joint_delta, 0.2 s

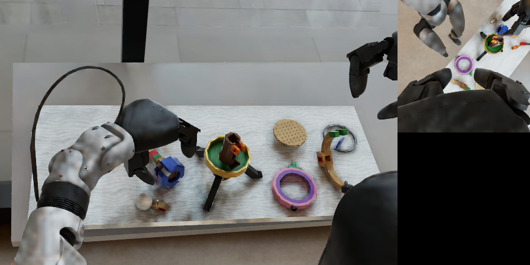R joints -64 -79 37 -4 20 8 38, 301 -137 295, -22 41 -89, 74 67 12, 33, tips -21 78 124, -19 118 116, -53 60 56. L joints -35 50 -32 21 19 -35 -14, 321 116 110, -4 -33 -94, 53 -81 26, 59, tips 6 48 129, 6 117 134, 42 40 58. Camera -135 202 780, 61 -16 -78, -8 -99 14

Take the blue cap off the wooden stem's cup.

R500500500500500500500505t500500500i500500500 L504501500501502499502496t500500500i500500500
